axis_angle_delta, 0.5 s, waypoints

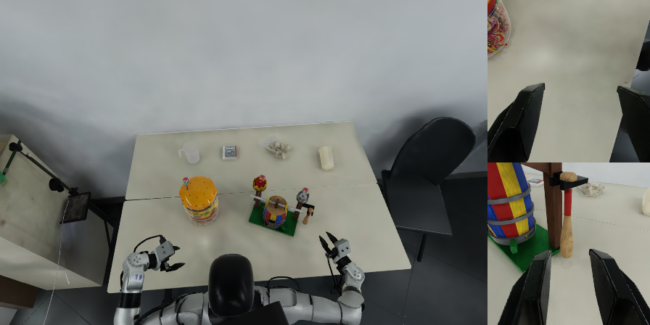R 241 -348 123, 91 38 -15, 38 -92 0, 27. L 188 208 135, 28 -72 -64, -93 -38 2, 56. Camera -106 -13 1159, 57 -3 -82, -5 -100 0

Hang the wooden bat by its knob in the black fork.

done
